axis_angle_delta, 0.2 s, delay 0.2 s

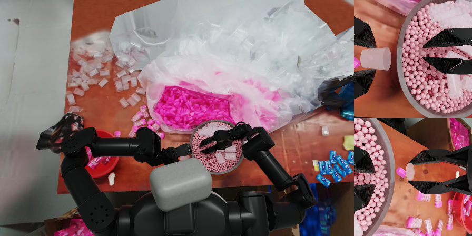R 296 -129 136, -16 69 -71, 98 22 0, 17. L 259 -32 122, 11 -46 -88, -97 -23 -1, 34. Camera 76 1 1373, 30 -1 -95, -4 -100 0

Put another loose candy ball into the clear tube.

right position: 0.0 -0.2 -0.4; rotation: -0.37 0.90 -0.22 0.3; gripper: 1.6
left position: 0.0 0.0 0.0; gripper: 0.0
